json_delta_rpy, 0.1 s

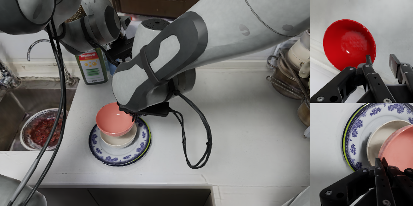R 330 80 140, 0 23 -97, 0 97 23, 3. L 620 110 111, 10 -29 -95, -32 90 -31, 33. Camera -104 1 722, 65 2 -76, 1 -100 -2

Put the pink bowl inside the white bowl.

{"right": {"position": {"x": -0.4, "y": 0.0, "z": -7.8}, "grip": 0.00}, "left": {"position": {"x": 0.9, "y": -2.6, "z": -7.2}}}
